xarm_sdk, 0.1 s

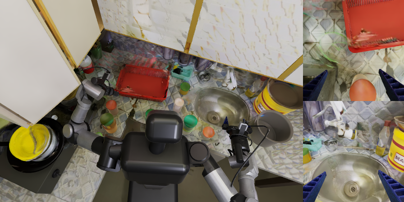R 269 -495 215, 97 -12 -22, -12 -99 2, 103. L 437 326 198, 54 -12 -83, -26 -97 -2, 103. Camera -193 20 1269, 47 1 -88, 5 -100 1
right.set_servo_cartesian([268.6, -495.1, 215.4, 174.0, -77.2, -1.0])
right.set_gripper_position(850)
left.set_servo_cartesian([437.4, 326.0, 198.0, -178.6, -33.5, -15.6])
left.set_gripper_position(850)

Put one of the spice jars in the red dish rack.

right.set_servo_cartesian([261.1, -471.5, 196.5, 184.6, -73.9, -13.2])
